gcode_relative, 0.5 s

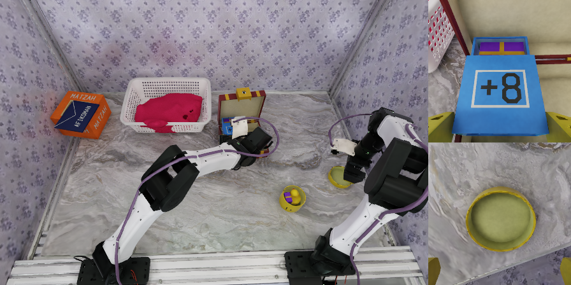R 292 -472 90, 0 0 -100, 88 -47 0, 92. L 440 -78 80, 84 10 -53, 12 -99 -1, 67. Camera -122 35 848, 57 -4 -82, -4 -100 2

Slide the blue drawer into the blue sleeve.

T1 G91 G1 X0.0 Y0.0 Z0.0 A0.0 B0.0 C0.0 S92.5
T2 G91 G1 X0.4 Y-0.7 Z-0.2 A0.3 B0.0 C0.0 S55.9
